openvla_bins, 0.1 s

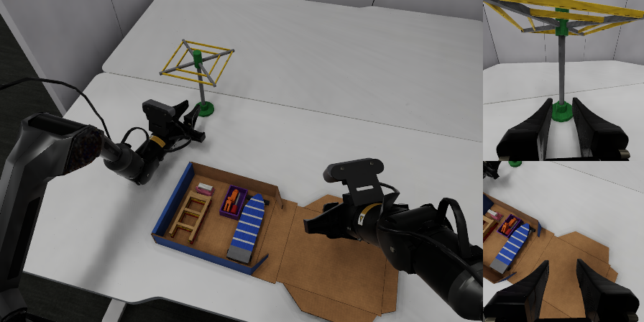R 172 90 603, -10 3 99, 99 -14 10, 41. L -130 -137 882, 47 -70 54, 88 38 -28, 30. Camera 689, 0 -59 -81

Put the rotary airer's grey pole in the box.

128 128 128 128 128 128 106 130 123 131 127 128 128 77
